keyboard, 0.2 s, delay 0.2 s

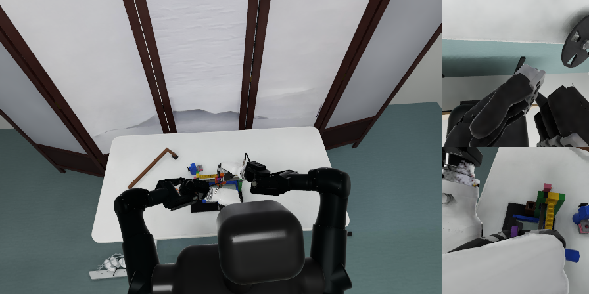R -17 998 524, -60 76 -25, -28 9 95, 8, tips -18 145 183, -14 174 188, -25 143 149, -46 148 144, -68 151 138. L 55 1083 391, 25 73 -63, 96 -11 26, 13, tips 45 122 188, 46 178 194, 49 130 149, 69 134 140, 89 138 129. Camera 1182, -1 82 57, 100 1 0

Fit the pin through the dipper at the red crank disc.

R> x8 L> a8 r9 k9 q8 x13
